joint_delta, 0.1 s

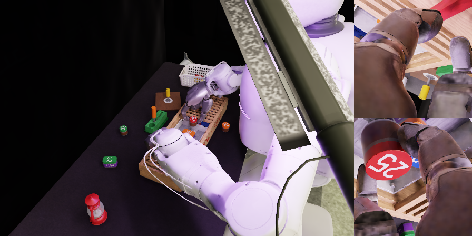R joints 22 -27 44 118 -133 45 -39, 346 -22 80, -1 11 -99, -100 -5 0, 31, tips -48 -75 199, -46 -115 200, -26 -77 96, -5 -81 91, 14 -87 80. L joints 22 -71 49 115 -108 13 0, 358 188 104, -7 -36 -93, 98 -18 0, 16, tips -40 83 193, -39 105 192, -22 72 103, -2 75 100, 16 82 88. Camera 82 756 804, 30 -69 -66, -91 -40 1

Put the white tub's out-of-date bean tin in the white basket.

R492521531527500549493480 L500500500500500500500503t500501500i500500500l500500500
